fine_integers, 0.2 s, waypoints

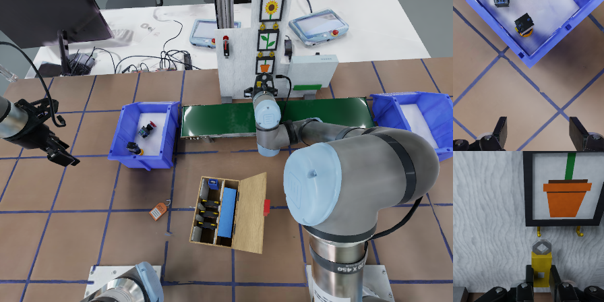R 793 -128 112, 83 -1 -56, -1 -100 0, 19. L 436 472 270, 0 0 -100, -71 -71 0, 68. Camera 183 -26 814, 41 5 -91, -1 -100 -6
79311,-12754,11198,27632,-174,14775,1936,43574,47243,27022,29002,-12060,12,6759

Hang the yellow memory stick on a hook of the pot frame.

79526,-12670,11208,27630,-190,14757,754,43584,47247,27033,29006,-12038,-2,6745
